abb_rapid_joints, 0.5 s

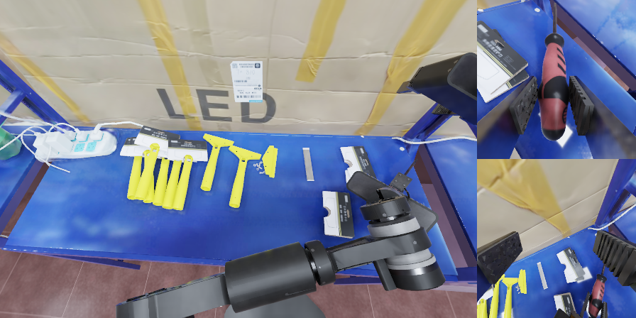R joints 126 -105 -92 -99 -17 92 28, 588 -207 240, 69 -3 -73, -37 -88 -31, 79. L joints -104 -112 163 -72 7 58 -37, 452 -200 59, 37 -55 -75, -69 -70 18, 33. Camera 252 139 559, 51 5 -86, 3 -100 -3
T_ROB_R: MoveAbsJ [126.0,-105.0,-91.5,-99.1,-17.0,91.8,27.6], vmax, fine, tool0;
T_ROB_R: g_MoveTo 79.4;
T_ROB_L: MoveAbsJ [-104.5,-112.2,162.9,-72.0,6.5,57.9,-37.1], vmax, fine, tool0;
T_ROB_L: g_MoveTo 32.5;

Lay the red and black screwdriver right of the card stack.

T_ROB_R: g_MoveTo 79.8;
T_ROB_L: MoveAbsJ [-101.3,-113.8,159.6,-68.9,9.3,55.3,-34.2], vmax, fine, tool0;
T_ROB_L: g_MoveTo 25.9;
